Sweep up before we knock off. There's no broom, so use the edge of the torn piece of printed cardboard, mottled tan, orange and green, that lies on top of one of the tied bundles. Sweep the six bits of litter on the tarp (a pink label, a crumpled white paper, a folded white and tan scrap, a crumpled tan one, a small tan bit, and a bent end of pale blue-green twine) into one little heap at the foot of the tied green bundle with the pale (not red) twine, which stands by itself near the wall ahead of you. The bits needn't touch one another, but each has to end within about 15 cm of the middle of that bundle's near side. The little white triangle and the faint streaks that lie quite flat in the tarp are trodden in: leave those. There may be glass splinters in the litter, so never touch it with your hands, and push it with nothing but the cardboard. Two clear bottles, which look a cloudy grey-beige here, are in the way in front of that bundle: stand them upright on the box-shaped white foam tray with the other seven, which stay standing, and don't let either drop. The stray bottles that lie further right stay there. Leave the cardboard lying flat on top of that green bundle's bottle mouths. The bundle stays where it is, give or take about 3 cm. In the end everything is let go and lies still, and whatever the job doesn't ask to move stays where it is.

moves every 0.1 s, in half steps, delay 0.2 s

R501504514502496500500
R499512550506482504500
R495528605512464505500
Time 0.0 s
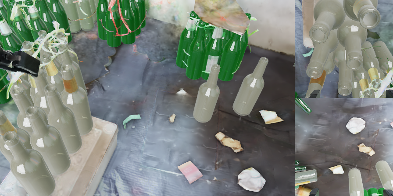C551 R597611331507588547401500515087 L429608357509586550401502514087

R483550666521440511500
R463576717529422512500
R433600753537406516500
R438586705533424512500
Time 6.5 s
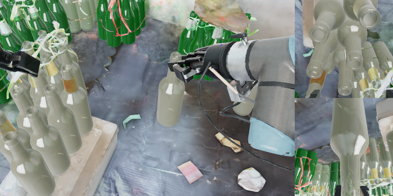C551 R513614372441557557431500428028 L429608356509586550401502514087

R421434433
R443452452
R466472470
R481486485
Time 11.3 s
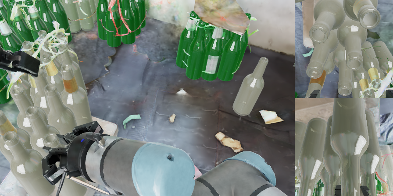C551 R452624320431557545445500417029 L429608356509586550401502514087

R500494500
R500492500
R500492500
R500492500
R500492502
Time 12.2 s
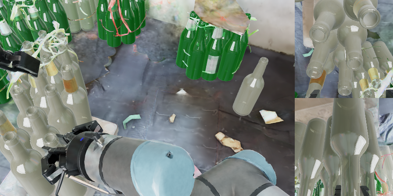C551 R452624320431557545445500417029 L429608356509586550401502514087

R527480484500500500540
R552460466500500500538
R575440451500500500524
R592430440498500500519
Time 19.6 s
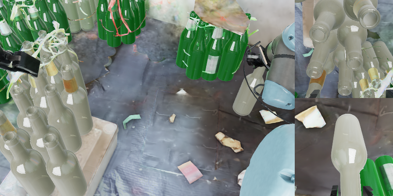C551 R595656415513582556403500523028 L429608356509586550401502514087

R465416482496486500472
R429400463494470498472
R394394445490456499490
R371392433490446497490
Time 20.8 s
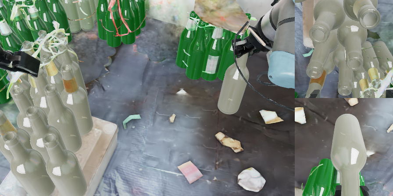C551 R565628399492587549402503479028 L429608356509586550401502514087

R373408430494446498490
R363400425494440500490
R392420441496454500490
R388418439496452500490
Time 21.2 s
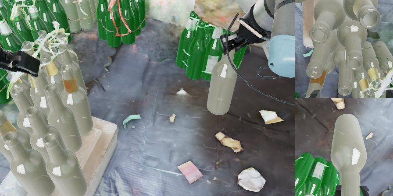C551 R551618391483588544409502459028 L429608356509586550401502514087

R384416438498450500490
R408434450498460500490
R433450464500470500490
R460470479500482500490
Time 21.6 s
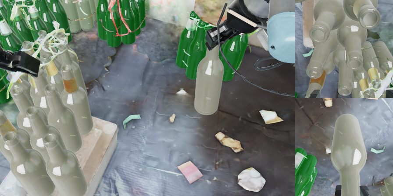C551 R538608384474589538419501442028 L429608356509586550401502514087

R479484489500490500490
R490492497
R494496498
R496498500
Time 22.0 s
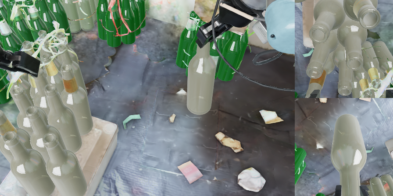C551 R533604381472589536423501436028 L429608356509586550401502514087

hold
hold
hold
hold
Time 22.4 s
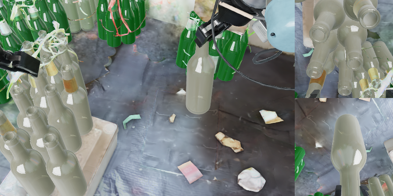C551 R533604381471589536424501435028 L429608356509586550401502514087

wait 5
R484506495500494500490
R433520483500474502490
R359538459498446504490
R279556427499414508490
R303550433498424506490
R261560400501406510490
R234566366503392512490
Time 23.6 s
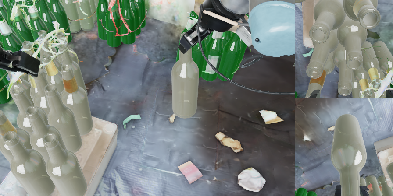C551 R515609376462588528441500419028 L429608356509586550401502514087

R282552385503412512490
R266556354503402514490
R332540387501428512490
R324542366501424514490
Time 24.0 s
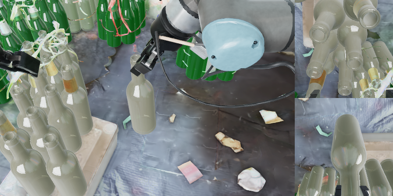C551 R487616363451586511476499403028 L429608356509586550401502514087

R334540363503426514490
R359534375503436514490
R397524407503452510490
R438514440500470506490
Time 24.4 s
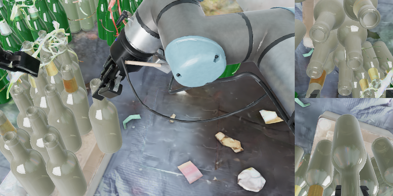C551 R466621348445583495507499400028 L429608356509586550401502514087

R468508466500484504490
R483504483500492502490
R491502491
R496500494
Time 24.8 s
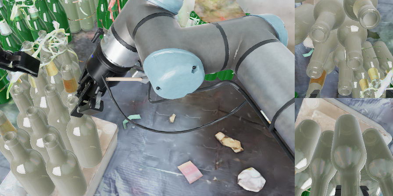C551 R459623341444582489519500402028 L429608356509586550401502514087

R498500496
hold
hold
R500500500
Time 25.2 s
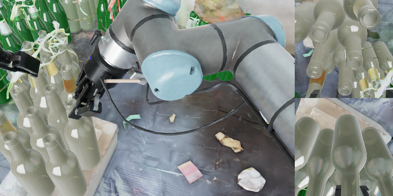C551 R459623340444582489520500402028 L429608356509586550401502514087

R500502502
R500504502
R500506502
R502506500
R502508500
R502508500
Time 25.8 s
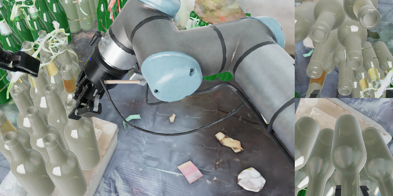C551 R459623340444582489520500402028 L429608356509586550401502514087

R500508500
R500508502
R500508502
R500508502
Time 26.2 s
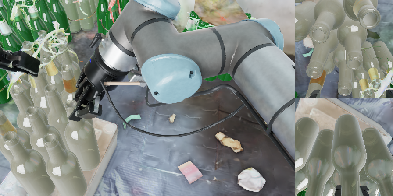C551 R459625340444582489520500402028 L429608356509586550401502514087

R502508500
R502508500
R502508500
R500508500
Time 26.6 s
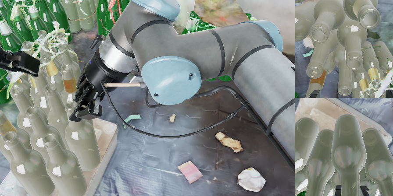C551 R459625340444582489520500402028 L429608356509586550401502514087

R502508502
R500500500
hold
R500498500
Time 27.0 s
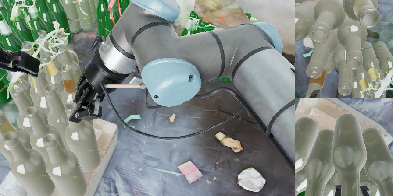C551 R458626340443582489520501402028 L429608356509586550401502514087

R500496500
R500494500
R500494502
R502496502
hold
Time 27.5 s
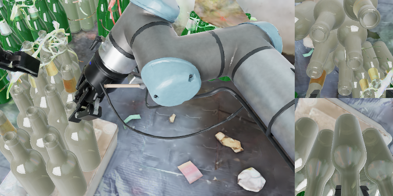C551 R458625340444582489520500402028 L429608356509586550401502514087

hold
hold
R502500502500500500540
R502500502500500500540
R502500502500500500540
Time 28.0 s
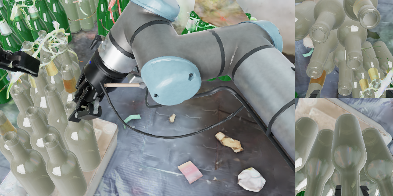C551 R458625340444582489520500402028 L429608356509586550401502514087

R500500502500500500540
R520470505500500500540
R541440509500500500539
R561412512500500500525
